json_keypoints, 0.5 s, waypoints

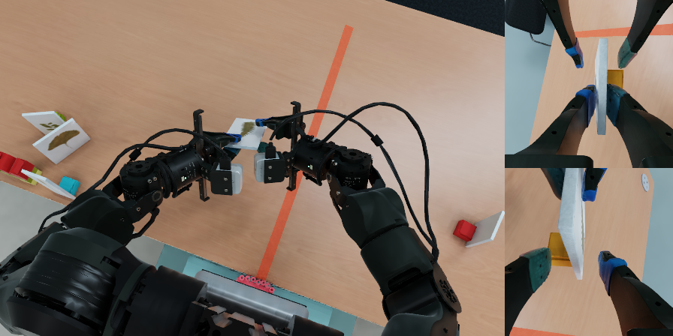R 325 79 149, 25 84 -48, 64 23 73, 37. L 287 114 173, 74 -48 -48, -63 -23 -74, 5. Camera 48 -2 915, 26 9 -96, 34 -94 0
{"right": {"points": [294.9, -22.3, 206.3, 306.1, 72.2, 127.7, 343.2, 85.2, 169.7]}, "left": {"points": [198.6, 171.6, 230.5, 279.0, 111.0, 164.0, 294.7, 116.8, 182.4]}}

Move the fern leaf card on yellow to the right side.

{"right": {"points": [293.9, -19.1, 205.6, 317.6, 79.9, 141.1, 330.4, 84.4, 155.9]}, "left": {"points": [198.6, 171.6, 230.4, 280.6, 111.6, 165.8, 293.2, 116.2, 180.6]}}
